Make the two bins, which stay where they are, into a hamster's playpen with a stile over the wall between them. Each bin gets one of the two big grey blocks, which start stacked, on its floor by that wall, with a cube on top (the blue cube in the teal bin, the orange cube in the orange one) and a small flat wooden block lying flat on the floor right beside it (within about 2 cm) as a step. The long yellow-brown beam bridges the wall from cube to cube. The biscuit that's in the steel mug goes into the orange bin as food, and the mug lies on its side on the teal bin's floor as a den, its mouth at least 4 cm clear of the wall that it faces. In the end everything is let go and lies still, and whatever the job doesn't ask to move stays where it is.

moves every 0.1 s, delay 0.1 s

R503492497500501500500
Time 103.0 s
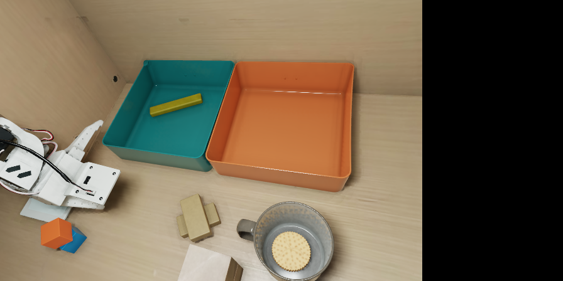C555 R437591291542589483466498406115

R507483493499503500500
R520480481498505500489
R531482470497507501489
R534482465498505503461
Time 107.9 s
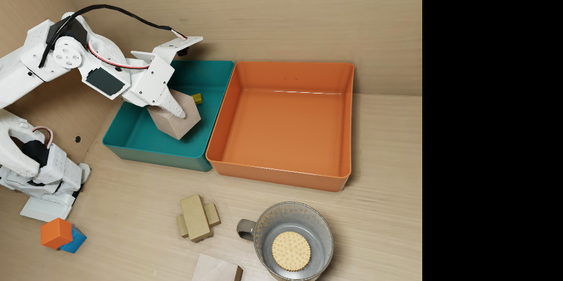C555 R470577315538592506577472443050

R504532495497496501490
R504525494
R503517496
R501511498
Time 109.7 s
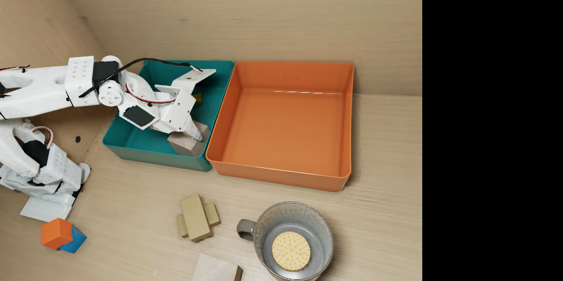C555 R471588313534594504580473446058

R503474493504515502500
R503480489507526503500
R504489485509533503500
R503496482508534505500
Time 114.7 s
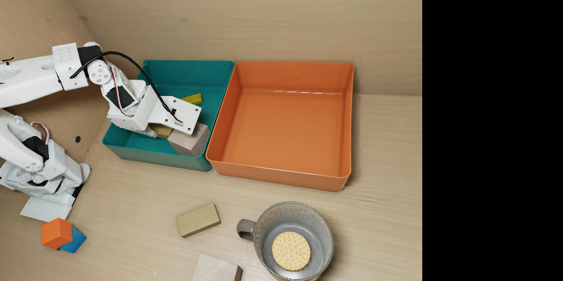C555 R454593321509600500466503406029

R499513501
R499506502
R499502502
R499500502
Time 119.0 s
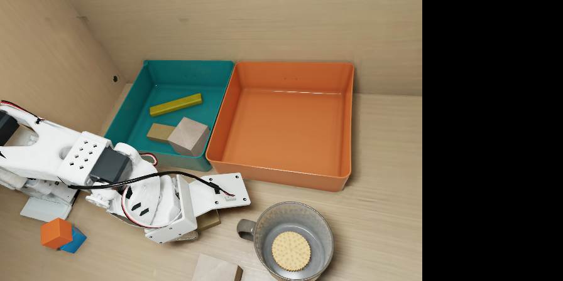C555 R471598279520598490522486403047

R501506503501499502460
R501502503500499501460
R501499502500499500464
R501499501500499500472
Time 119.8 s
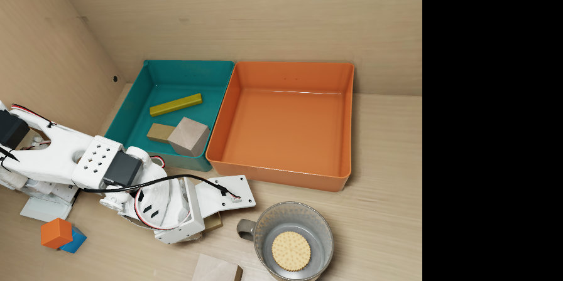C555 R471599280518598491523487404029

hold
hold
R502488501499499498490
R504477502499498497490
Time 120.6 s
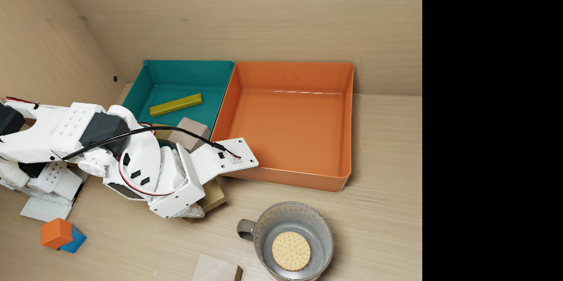C555 R479581285532594490538477410029

R535475532492475483490
R538489538492473482490
R536503537493475484490
R533512532494480485490
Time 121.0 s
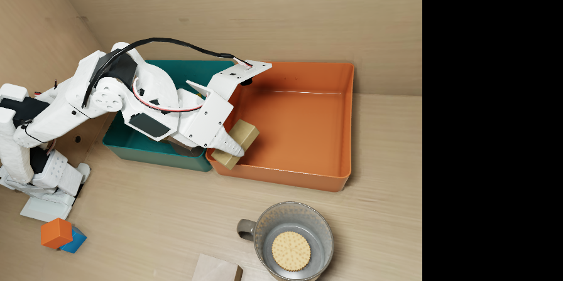C555 R491575298553585495559460430029

R528529521494485490490
R524542513494489494490
R514540504497494499490
R507532501
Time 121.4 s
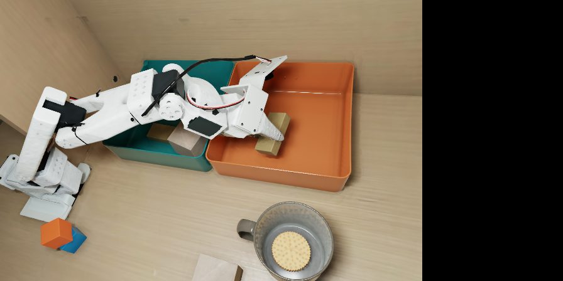C555 R502591305561579501568449447029

R504519499499499499490
R502514499
R500507500
R499504500
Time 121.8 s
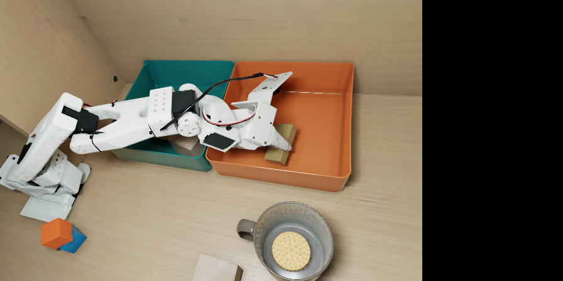C555 R504594305564577501566446448029

hold
hold
hold
R500501500500500500514
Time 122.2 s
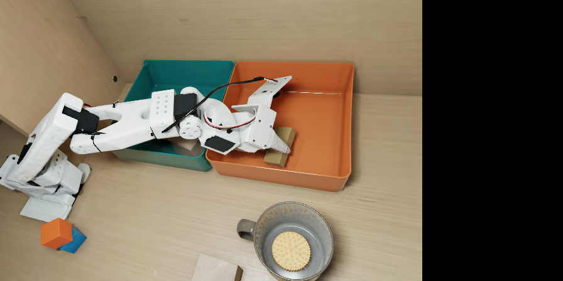C555 R504595305564577501566446448029

R500500500500500500513
R500501500500500500511
hold
hold
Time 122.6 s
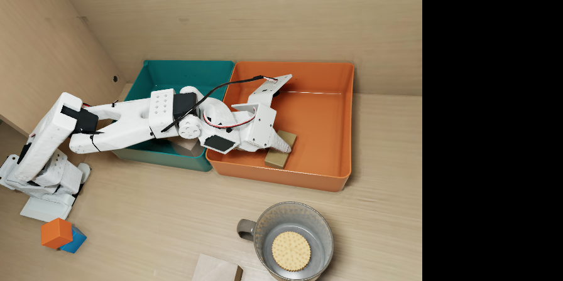C555 R504595305565576501566445448040

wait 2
R502492499500501499500
R503484498501501497500
R498476493502505498500
R493470487504509501500
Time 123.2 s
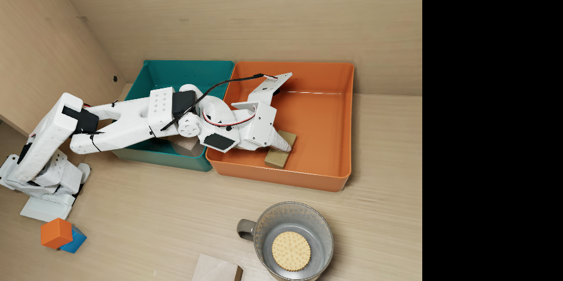C555 R504591306566575502565444448041

R483464475508517503500
R475464464511525506500
R468472458512529507514
R464485457512532508514
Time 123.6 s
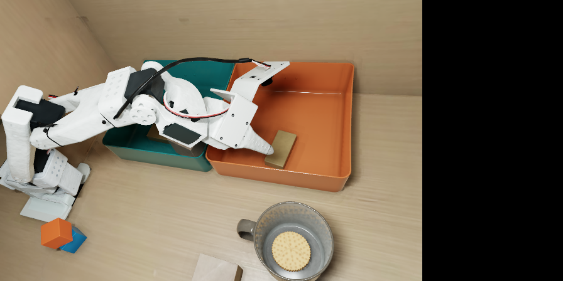C555 R497578296561579494552454428043

R462499455512534509519
R464508454512535507511
R464514454511536506507
R464513455511537505500
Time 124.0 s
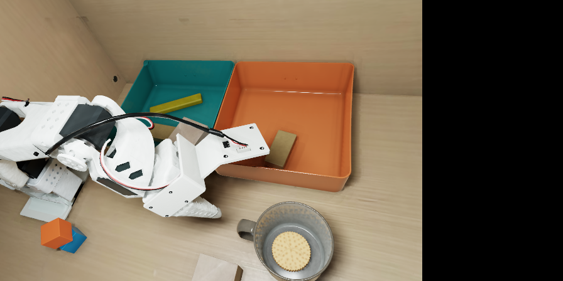C555 R481579278544588483516474405063

R467512459510536503500
R469512462509534502500
R482513473506523501500
R495513483504513501500
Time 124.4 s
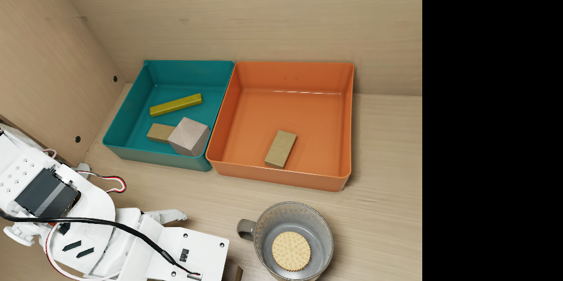C555 R468584261530592477468487406064

R500509492502506501500
R499503496501503500500
R500498496499503498500
R500497496499503498500
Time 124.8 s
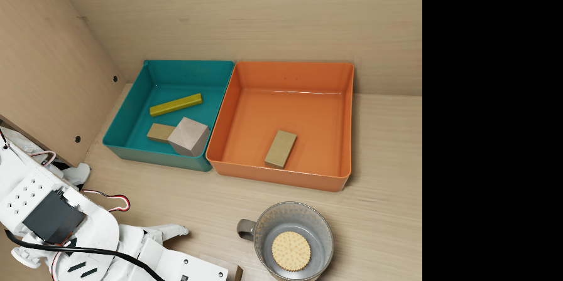C555 R467588261526594479466489407064

R500498497
R500499497
hold
hold
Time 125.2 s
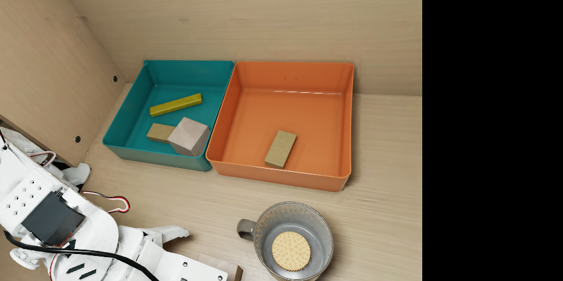C555 R467588260527594479465489407064

hold
hold
R508503498500499501500
R516506497501497501500
R520511497501496502500
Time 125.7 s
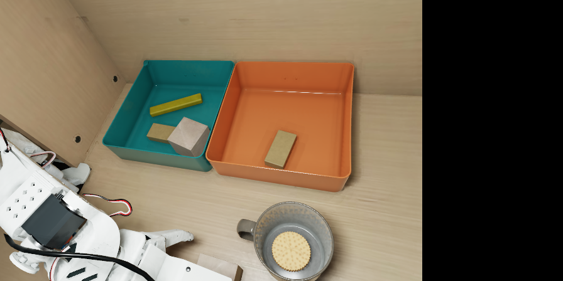C555 R470588258528593478464489407064

R521514498501496502500
R515513500501497502500
R510510501
R505506501501499501460
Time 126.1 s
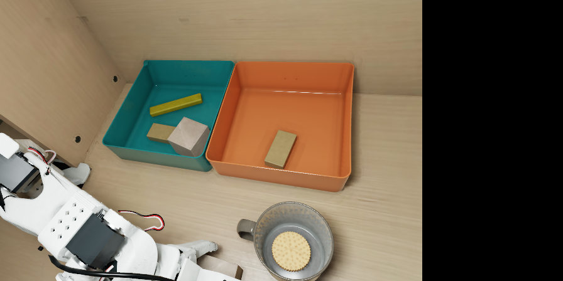C555 R477593256528594479467489406064

R502503503500499501460
R500501502500499501460
R500501502500499501460
R500501501500500500460
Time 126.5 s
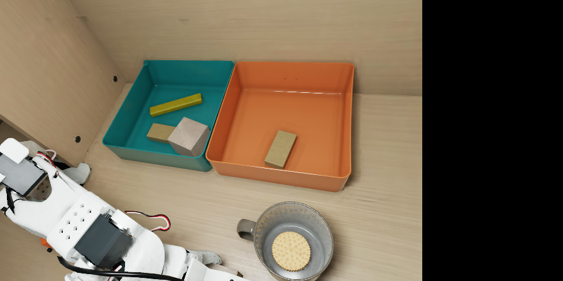C555 R477593256528594479468489406049

R500501501500500501460
R500489502499500498490
R500478503498500495490
R502462512497500492490
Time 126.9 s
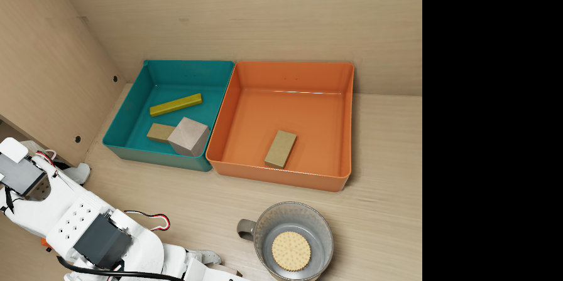C555 R476592257527594480467489406049

R505450520496499488490
R508450531498497487490
R509456538500496489490
R513470547503493492490
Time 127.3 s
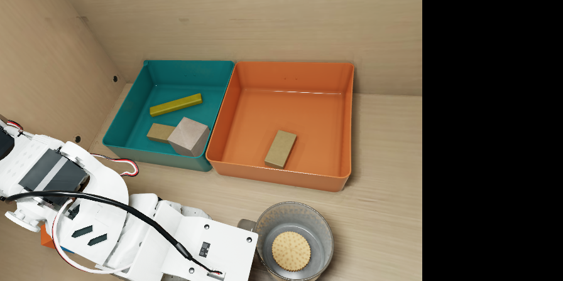C555 R479574268540589479468492406049

R516479551504492493490
R518491555506492494490
R519498554507492494490
R516512551507493500490
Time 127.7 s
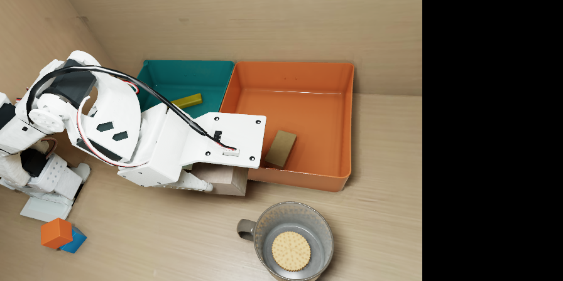C555 R485569287548587489476500403049

R514522548507495502490
R510533540505495506490
R506541532503495509490
R502536519501497508490
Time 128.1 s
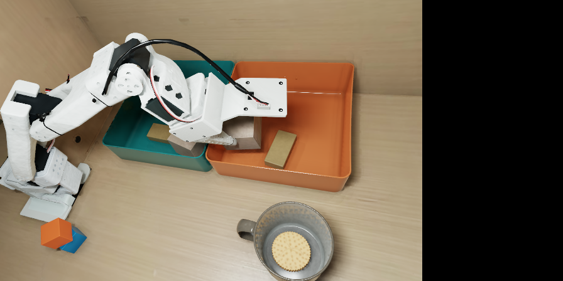C555 R490583306539592500483507402049

R501527511500496505490
R501517504
R500514503
R501505502
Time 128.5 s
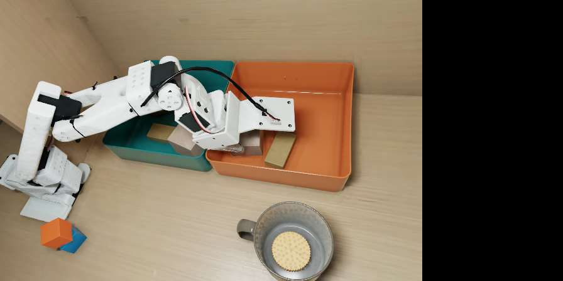C555 R491591309536593500485506401049

R500502502
R500500502
R500500502
R500500502
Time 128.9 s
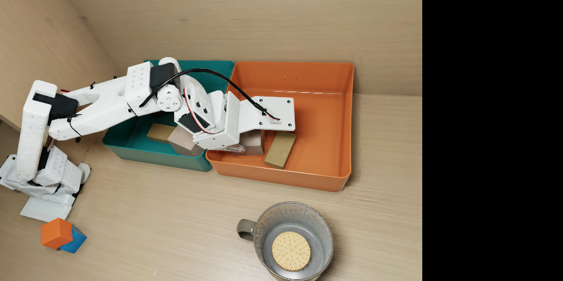C555 R491591309537593501486507401049

R500500502
hold
hold
R500500501500499500514
R500500501500499500510
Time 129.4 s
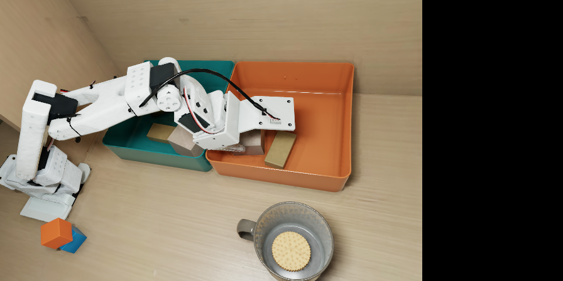C555 R491591309538593501486507401049

R500500501500500500508
hold
hold
hold
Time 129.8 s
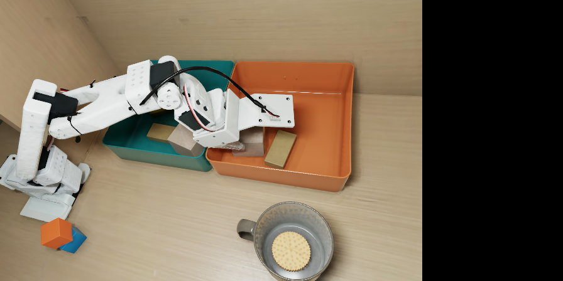C555 R491591310538593501487507401058

hold
R500492498
R500484496500502499500
R496478495
R493475494
R478474486498501505500
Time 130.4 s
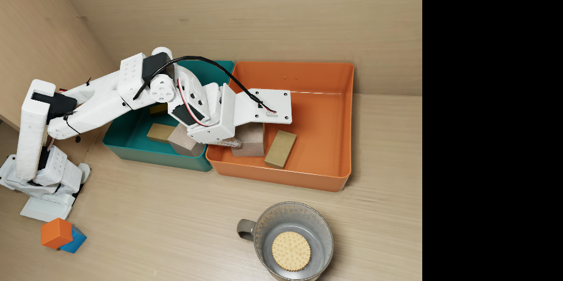C555 R489586309536593501486506401058

R465474479497501510500
R456482472497504512500
R455489469498507511500
R455494465499511509495
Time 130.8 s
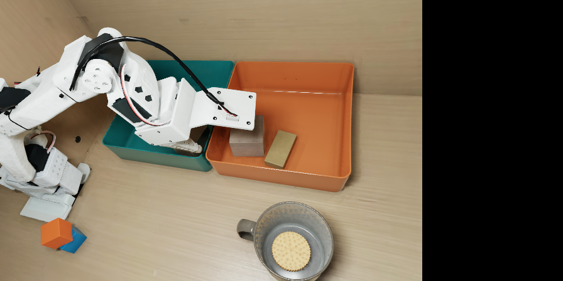C555 R476576300527596496481502402058

R456496464499514506495
R458499462500517505493
R461501460500519504500
R459505462501522505500
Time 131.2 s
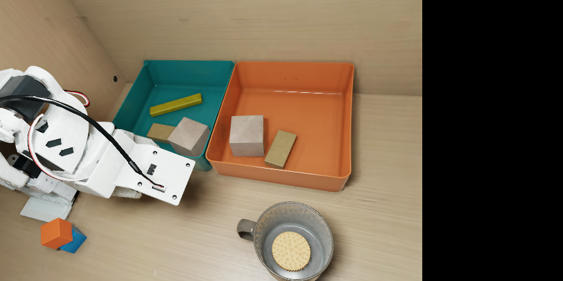C555 R459575284518598491459499409051

R457507466502524505500
R453510472505527507500
R451511476507529507500
R451513483509529507500
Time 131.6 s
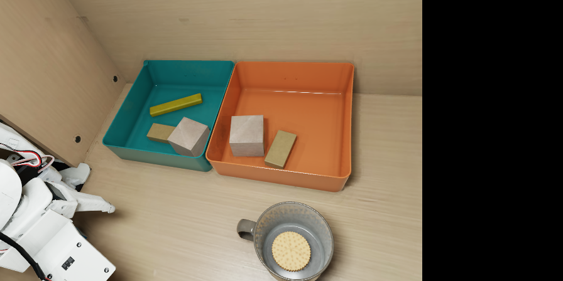C555 R438578269505600492425499434050

R453514488510530506500
R465512497510522504500
R477509502508514503500
R489505503505506502500
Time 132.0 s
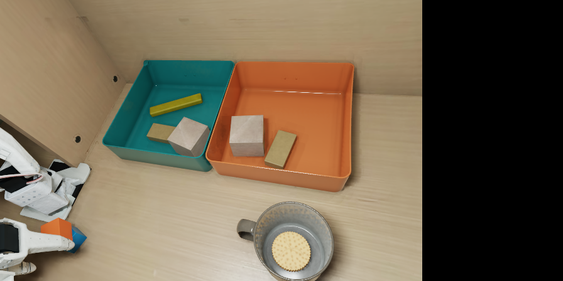C555 R423583266499600503408500462050

R496502502
hold
hold
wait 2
R496503508506500502500
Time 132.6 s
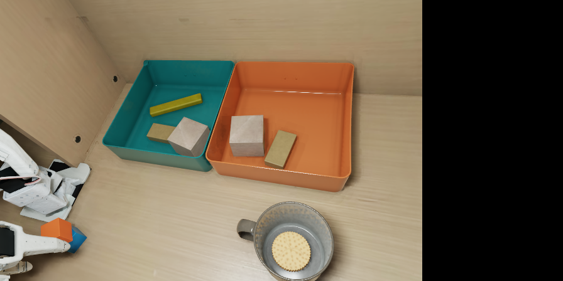C555 R423583267498600504407500463050

R493505515511500504500
R491509520515501505500
R490512521516501505500
R493512516513501504500
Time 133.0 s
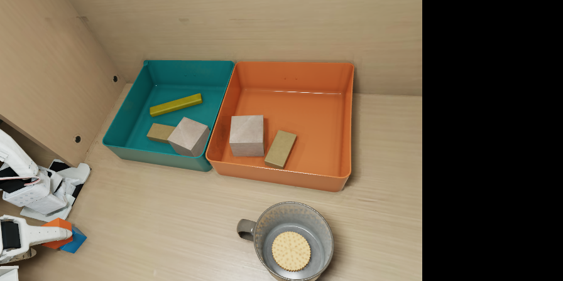C555 R419587274493597522407501464050

R496510511509501503500
R498505505504500501460
R500502500501500500460
R500500499499501500462
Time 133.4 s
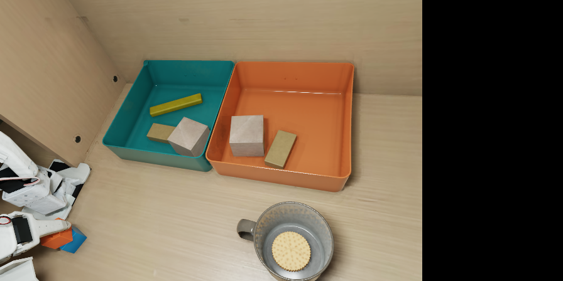C555 R418589277490594531407502464028

R500500499499500500473
R500501499500500500473
R500501499500500500473
R502496494494500498490
R504491488488500496490
R510490487487501497490
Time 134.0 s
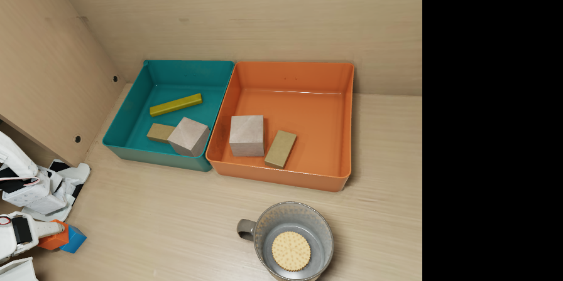C555 R418588276491596528407502464028

R514490489488502499490
R527487494486505499490
R539484498484507497490
R546482507484510494490
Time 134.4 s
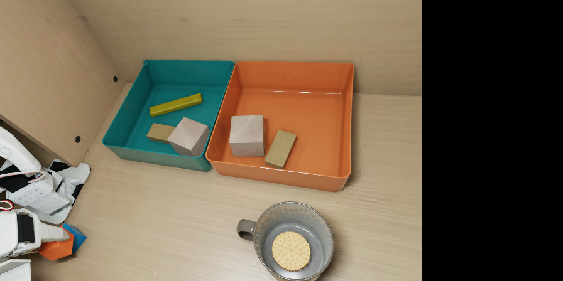C555 R426584273493599512405496470028

R548481513487514490490
R546481522491518487490
R543481529496521485490
R539482534501523485490
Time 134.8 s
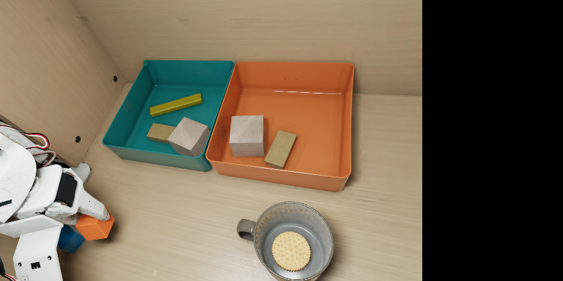C555 R447576281508599493400508499028

R538483537505524484490
R538487535508526486490
R540490532511528487490
R539494527513529489490
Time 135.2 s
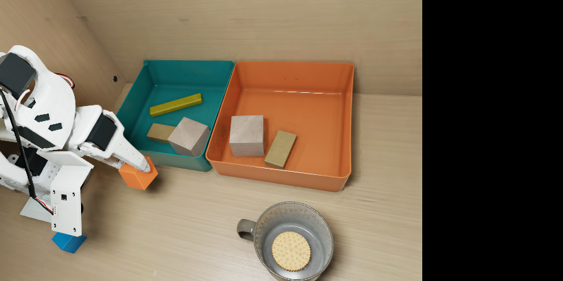C555 R463571294525597494412525541028

R536496524513529490490
R534499523514530491490
R532502523516530492490
R530506522516529493490
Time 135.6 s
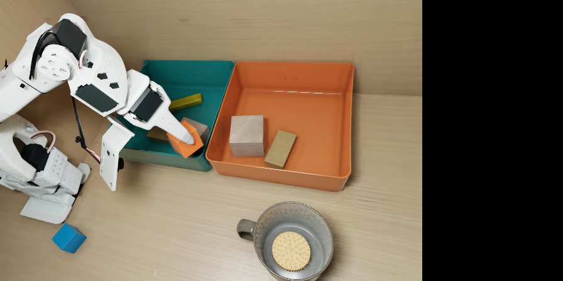C555 R477571302535594499444522580028

R528508522517528493490
R525513522517528495490
R522517522518527496490
R515519516513519498490
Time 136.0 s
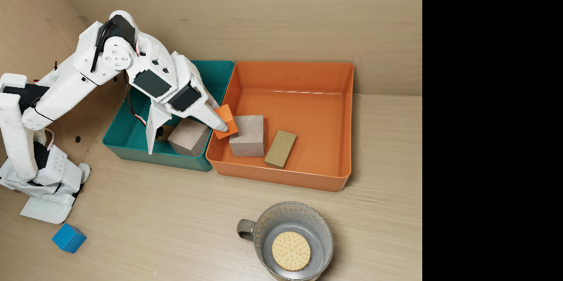C555 R488577310543590503484504599028

R508519511508511499490
R503516506504505500490
R499514503
R499506503
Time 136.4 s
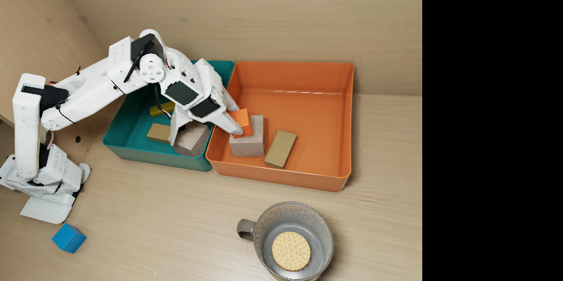C555 R491583312546589505493498600028

R498503503
R499501502
R499501502
R499501503
R499501502
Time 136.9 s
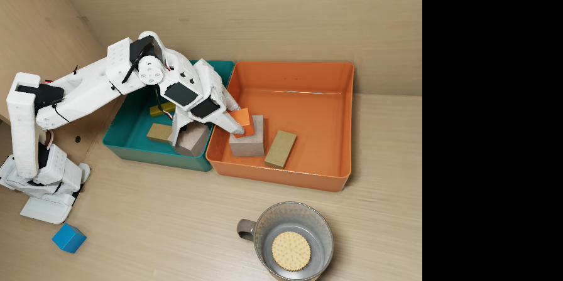C555 R491583312547588505494497600028

R499501502
hold
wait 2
R499501500500500501514
R500501500500500500514
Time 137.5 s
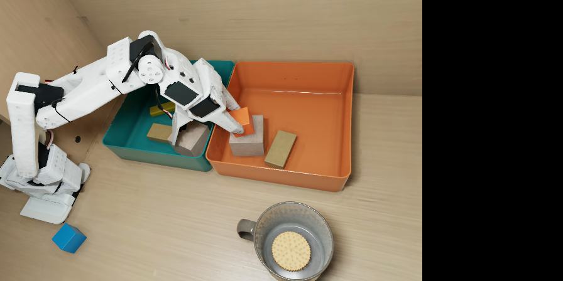C555 R491583313547588505494497600028

R500500501500500500512
R501498499
R501498499
hold
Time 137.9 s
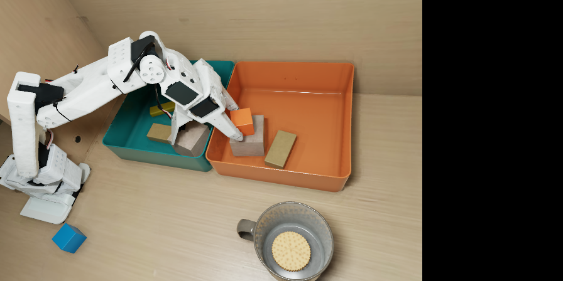C555 R490584313545589506493497600040

hold
R500492501
R500484503500499498500
R497481500501502498500
R493483496502505500500
R479492485504513505500
